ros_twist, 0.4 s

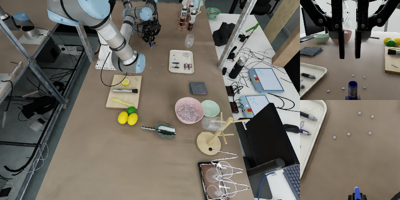R 363 66 202, 0 0 -100, -95 -32 0, 18. L 350 93 125, 31 -89 -34, -95 -33 0, 13. Camera 417 -1132 1011, -3 57 -82, 100 6 0

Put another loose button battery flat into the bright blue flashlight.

right_twist: {linear: {x: 0.039, y: -0.053, z: -0.087}, angular: {x: 0.00, y: 0.00, z: 0.00}}
right_gripper: {position: 0.018}
left_twist: {linear: {x: 0.000, y: 0.000, z: 0.000}, angular: {x: 0.00, y: 0.00, z: 0.00}}
left_gripper: {position: 0.000}
